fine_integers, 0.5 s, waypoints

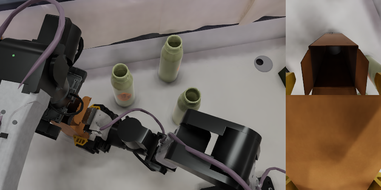R 250 144 73, 48 84 -24, 87 -50 -1, 66. L 259 160 232, 11 16 -98, 87 -50 2, 93. Camera 46 18 802, 34 -6 -94, -18 -98 0
25017,14375,7308,-17983,-10357,-14060,6552,25914,15974,23179,-26386,-15305,-2706,9330

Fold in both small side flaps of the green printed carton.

25102,14536,7323,-18005,-10371,-14038,6132,26086,16351,22838,-26010,-15176,-2583,9400
